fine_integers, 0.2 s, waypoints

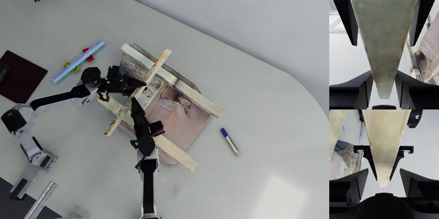R 358 -5 286, 69 72 1, -1 0 100, 68. L 432 5 285, 48 -88 -1, -1 0 -100, 37. Camera 119 -276 1290, 26 16 -95, 50 -86 -1
35790,-486,28557,7019,17666,17813,6847,43216,476,28465,-4983,19496,-19392,3734

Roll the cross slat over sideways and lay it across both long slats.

36567,322,28588,7048,17638,17771,6795,43216,476,28465,-4986,19494,-19385,2217
